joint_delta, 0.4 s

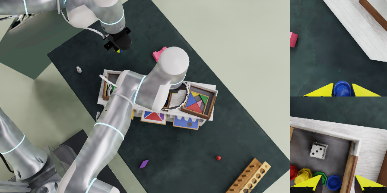R joints 63 -64 -43 78 1 19 -21, 683 -40 239, 7 8 -99, 80 -60 1, 35. L joints -9 -29 3 85 41 15 62, 635 266 215, 1 -10 -99, -99 -12 1, 16. Camera 362 -313 1533, 17 23 -96, 81 -59 0

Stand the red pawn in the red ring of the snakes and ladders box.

R458601476567445515233501 L423413482439492476312484
